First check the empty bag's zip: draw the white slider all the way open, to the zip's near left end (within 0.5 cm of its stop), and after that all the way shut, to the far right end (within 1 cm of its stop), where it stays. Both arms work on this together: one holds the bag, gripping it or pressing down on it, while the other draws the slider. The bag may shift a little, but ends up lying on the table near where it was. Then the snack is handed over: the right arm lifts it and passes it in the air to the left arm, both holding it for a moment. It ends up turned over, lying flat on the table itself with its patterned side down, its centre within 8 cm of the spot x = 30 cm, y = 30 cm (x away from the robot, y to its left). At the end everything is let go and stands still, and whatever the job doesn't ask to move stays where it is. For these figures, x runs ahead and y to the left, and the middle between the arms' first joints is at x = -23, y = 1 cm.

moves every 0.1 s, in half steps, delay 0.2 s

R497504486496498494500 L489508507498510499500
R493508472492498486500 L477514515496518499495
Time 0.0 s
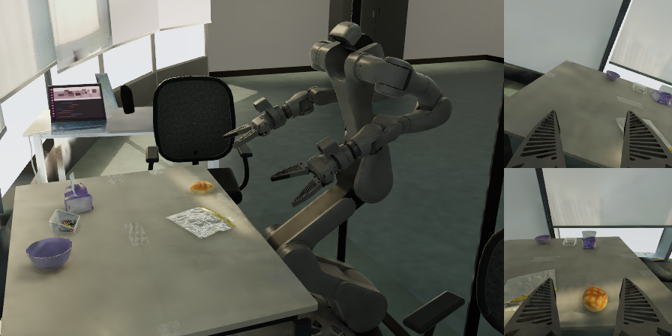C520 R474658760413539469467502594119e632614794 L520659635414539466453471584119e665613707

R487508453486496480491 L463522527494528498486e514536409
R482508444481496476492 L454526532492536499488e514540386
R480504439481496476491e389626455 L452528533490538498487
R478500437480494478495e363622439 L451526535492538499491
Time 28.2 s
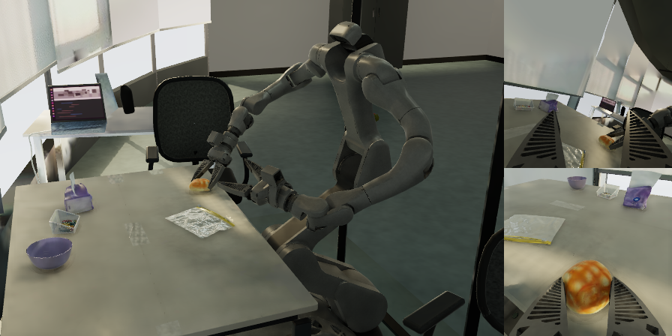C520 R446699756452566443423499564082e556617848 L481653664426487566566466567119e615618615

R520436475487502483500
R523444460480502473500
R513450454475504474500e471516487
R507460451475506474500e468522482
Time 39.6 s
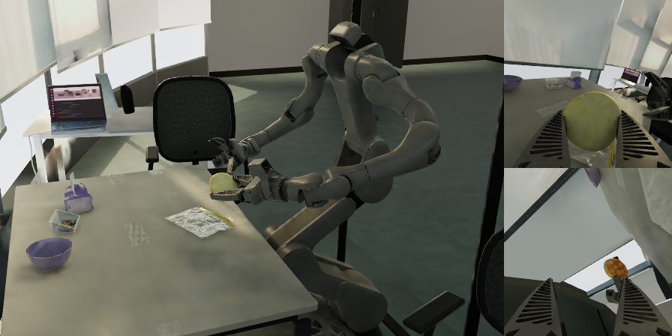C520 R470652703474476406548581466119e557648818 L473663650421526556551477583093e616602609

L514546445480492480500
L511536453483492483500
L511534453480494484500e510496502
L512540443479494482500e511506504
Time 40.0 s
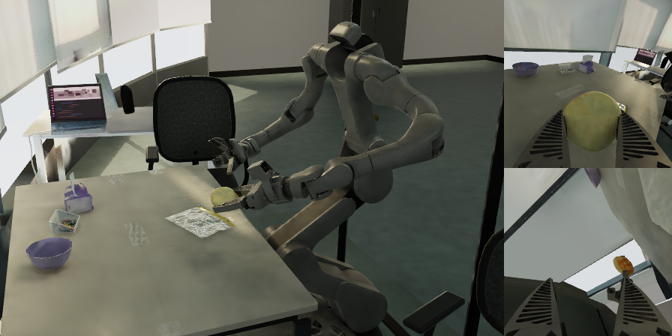C520 R470652703474476406548581466119e557648818 L476670640423542548545482588093e618597608

L509532452484492486500
L504528448481492487500
L507536441476492483500e494502498
L504530448480494486500e497516501
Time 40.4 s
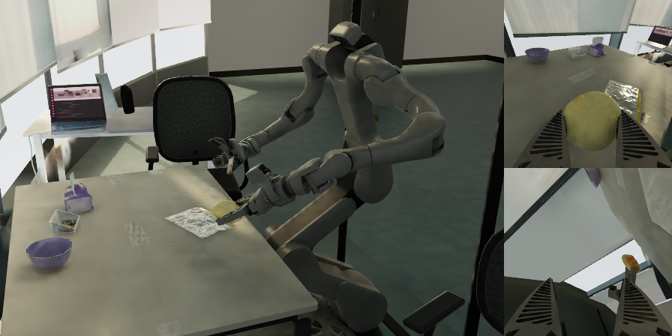C520 R470652703474476407548581466119e557648818 L478678630427556539540489591093e619596608

L499528457486494491500
L500544453484494490500
L498534459486494491500
L493526472492496497500e494534504
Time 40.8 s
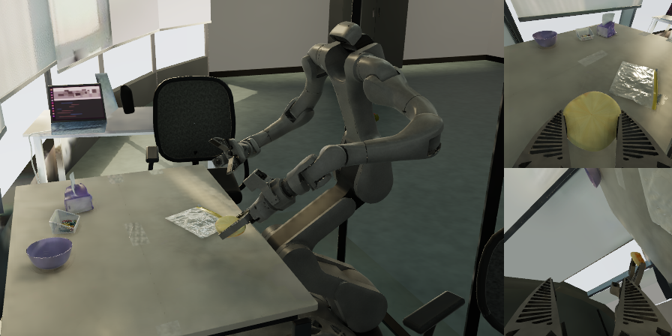C520 R470652703474476407548581466119e557648818 L481688622433568529536496593093e617597608

L492534480494498500500e499548508
L496530494
L495520496
L495522496
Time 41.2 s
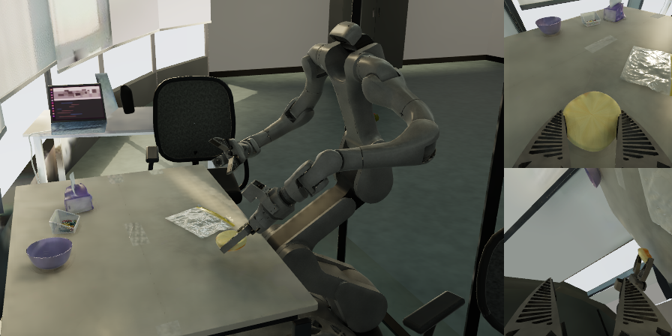C520 R470652703474476407548581466119e557648818 L481695618434571524535500594093e615602609

L494520498
L492514497
L493506495
L493504495
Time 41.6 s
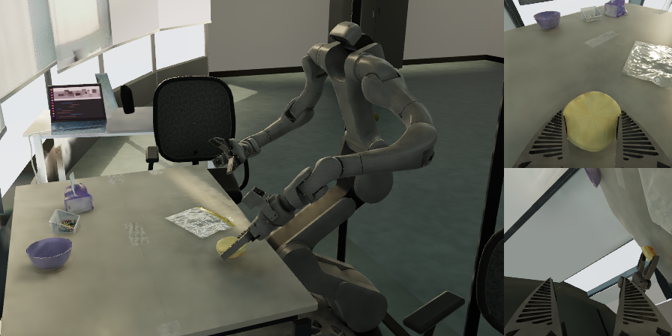C520 R470652703474476407548581466119e557648818 L481700618434571524534500594093e615604609

L494506498e501516504
L494508498e501516504
L494508498
L497508497
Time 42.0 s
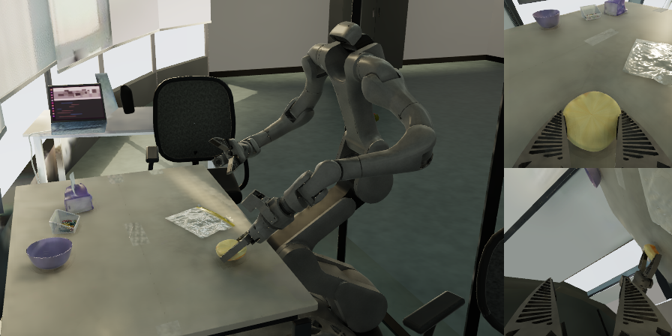C520 R470652703474476407548581466119e557648818 L480702618434571524535500594093e614606610

L495504496
L495500496
L494498498
L496496499
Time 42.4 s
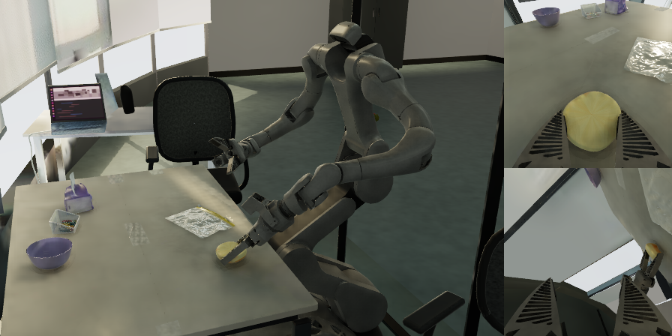C520 R470652703474476407548581466119e557648818 L481703618434571524534500594093e614607610

L497496497
L495498496
L497498497
L499498497
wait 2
L500500500500500500528
L500500500500500500528
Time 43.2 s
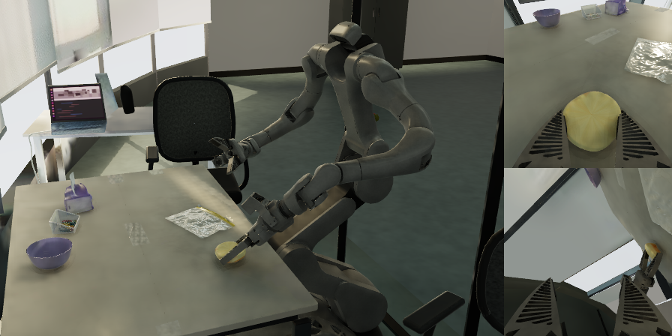C520 R470652703474476407548581466119e557648818 L480703618434571524534500594093e614607610

L500500500500500500517
hold
hold
hold
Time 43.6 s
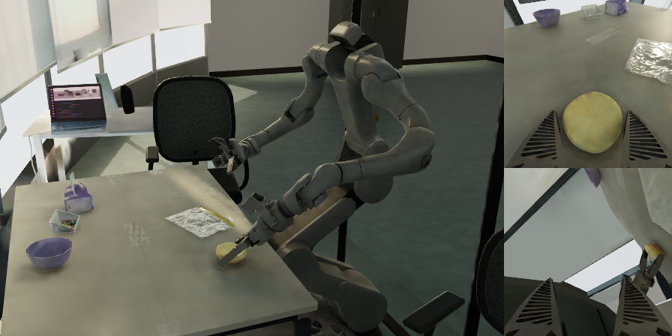C520 R470652703474476407548581466119e557648818 L480703618434571524534500594119e615607610

hold
L512486496
L525472490
L544464491
L556462493
L563466496
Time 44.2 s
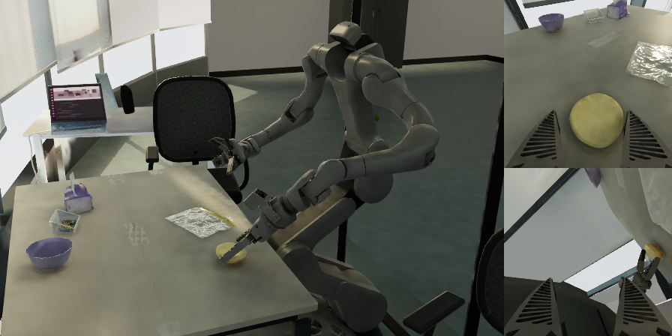C520 R470652703474476407548581466119e557648818 L483696614432570523533501594119e619603610

L566470499502502494500e557484514
L561480503502502494500e550498516
L552488502504500495500
L530498505
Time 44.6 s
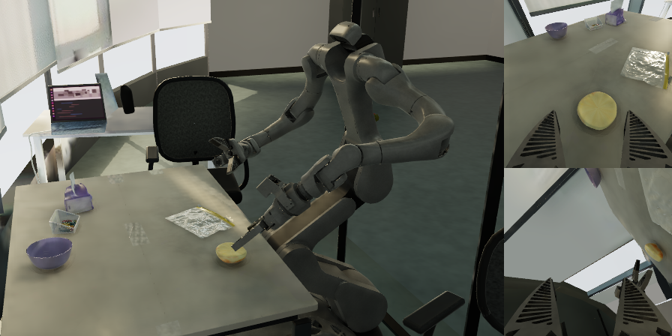C520 R470652703474476407548581466119e557648818 L493685611432570523534502594119e627597611

L514508507
L506506507
L504506506
L504504506
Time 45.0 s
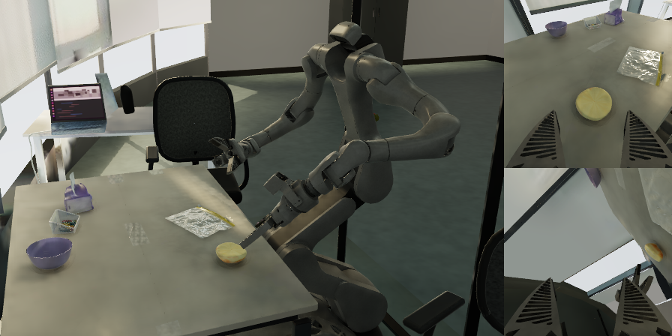C520 R470652703474476407548581466119e557648818 L496684611433570524534501594119e631597613

L503504503
hold
hold
hold
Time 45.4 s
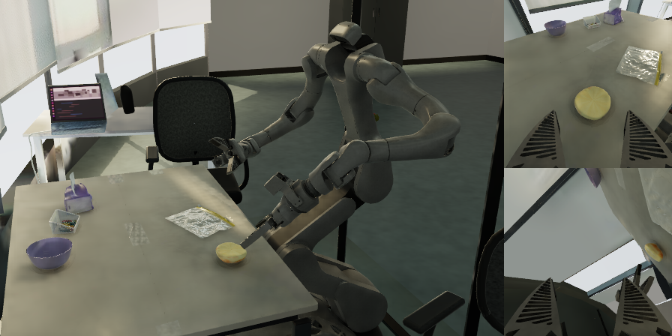C520 R470652703474476407548581466119e557648818 L496685611434571524534500594119e631597613

hold
hold
hold
hold
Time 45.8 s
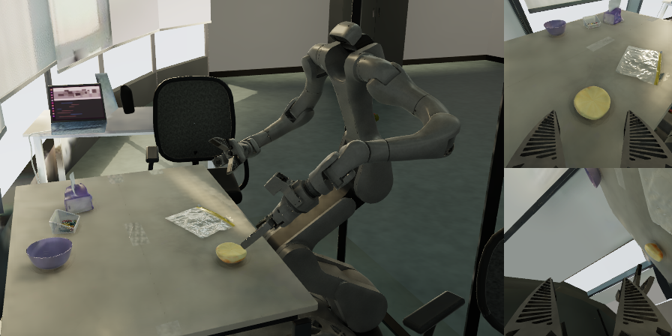C520 R470652703474476407548581466119e557648818 L497685612434571524534500594119e631597613

hold
hold
hold
hold
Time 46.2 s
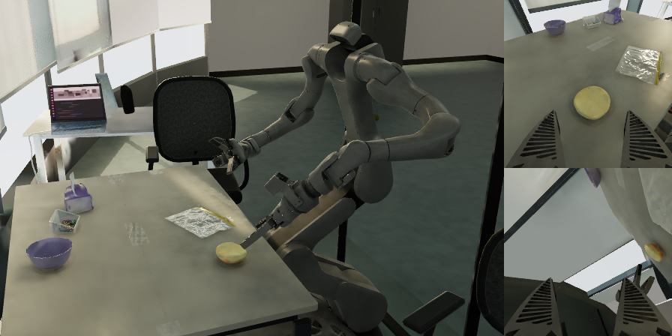C520 R470652703474476407548581466119e557648818 L497685612434571524534500594119e631597613

hold
hold
hold
hold
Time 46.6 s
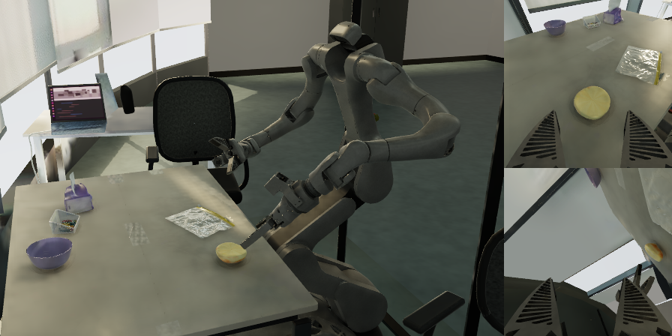C520 R470652703474476407548581466119e557648818 L497685612434571524534500594119e631597613

done
